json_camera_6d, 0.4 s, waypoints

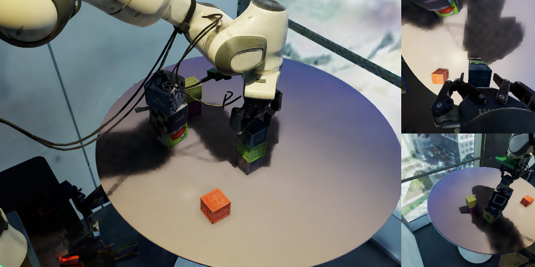R 137 -4 976, 0 73 69, 81 -40 43, 86. Camera 807, 0 -72 -69
{"arm": {"position": [0.137, -0.004, 0.976], "rotation": [-0.587, -0.556, 0.589, 0.810, -0.404, 0.426], "gripper": 0.086}}

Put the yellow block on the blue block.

{"arm": {"position": [0.122, -0.077, 0.958], "rotation": [-0.587, -0.562, 0.583, 0.810, -0.401, 0.429], "gripper": 0.088}}
